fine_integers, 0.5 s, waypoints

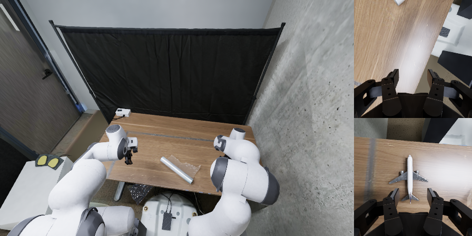R 424 -410 137, -28 2 -96, -3 100 4, 50. L 361 271 239, 2 -7 -100, -95 -31 0, 50. Camera -90 -57 1151, 69 4 -72, 9 -100 3
42399,-41027,13669,539,-28560,-442,4986,36081,27129,23900,25095,-18169,816,5033

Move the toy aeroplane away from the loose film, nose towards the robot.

41990,-41610,14070,638,-28308,65,4969,36087,27128,23891,25093,-18173,808,5045
